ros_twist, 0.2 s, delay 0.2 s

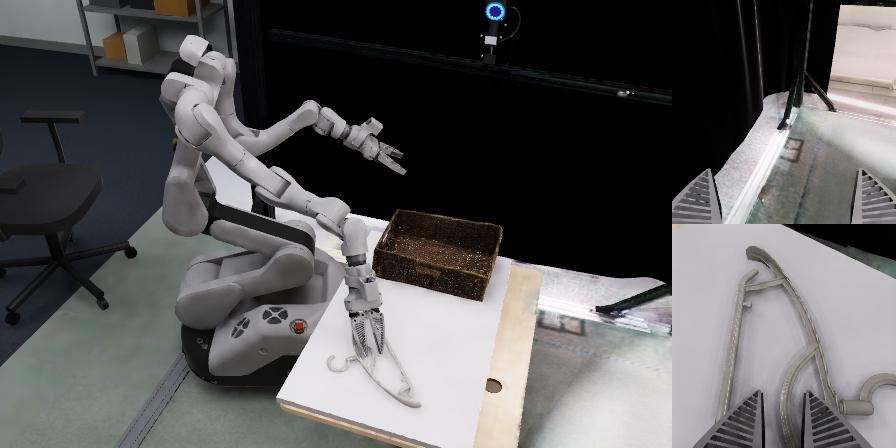R 385 -639 19, 18 -54 -82, -95 -33 0, 34. L 520 224 127, 86 0 -52, 0 -100 0, 118. Base. Camera 304 -1860 1272, -1 83 -56, 100 2 0

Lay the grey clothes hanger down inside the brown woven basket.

right_twist: {linear: {x: 0.000, y: 0.003, z: -0.004}, angular: {x: 0.00, y: 0.00, z: 0.00}}
right_gripper: {position: 0.000}
left_twist: {linear: {x: 0.000, y: 0.000, z: 0.000}, angular: {x: 0.00, y: 0.00, z: 0.00}}
left_gripper: {position: 0.118}
cmd_vel: {linear: {x: 0.000, y: 0.000}, angular: {z: 0.00}}
